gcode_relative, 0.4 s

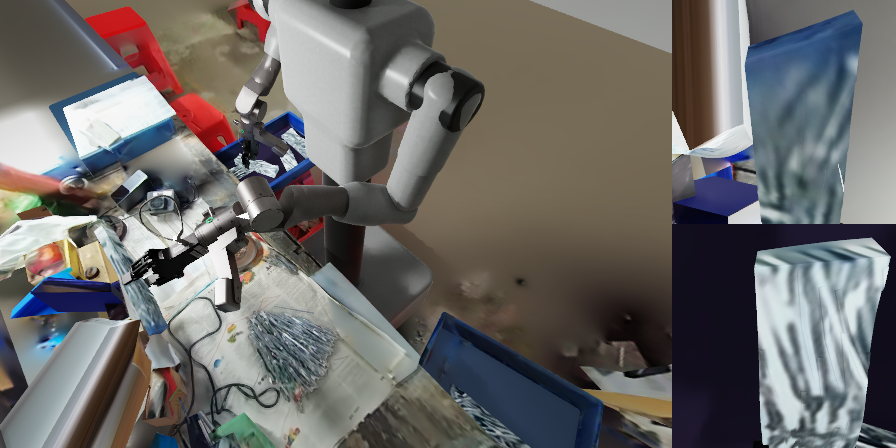R 35 -479 -83, 9 -19 -98, 91 42 0, 37. L 524 27 296, 92 -24 -30, 31 0 95, 32. Camera 468 500 892, -40 -45 -80, -75 66 0

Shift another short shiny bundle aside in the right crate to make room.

T1 G91 G1 X33.1 Y24.4 Z-0.3 A-0.3 B-0.1 C26.6 S0.0
T2 G91 G1 X0.0 Y0.0 Z0.0 A0.0 B0.0 C0.0 S0.0
